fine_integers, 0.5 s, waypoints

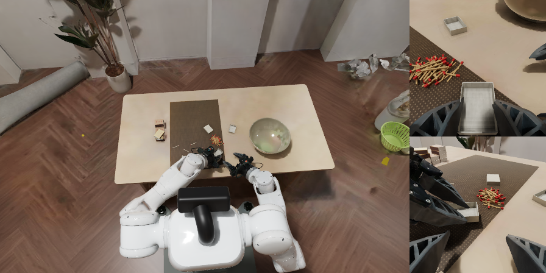R 431 -142 40, 72 55 -43, 61 -79 1, 63. L 461 -77 24, 53 -55 -64, -72 -70 0, 32. Camera -118 -1 1262, 49 -1 -87, -3 -100 -1
43060,-14183,4023,-22747,-7801,-14374,6287,46125,-7654,2442,23793,-10063,11038,3160

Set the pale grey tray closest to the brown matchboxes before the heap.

42084,-13355,3423,-22395,-8875,-13527,6256,46125,-7654,1242,23760,-10068,11063,2846
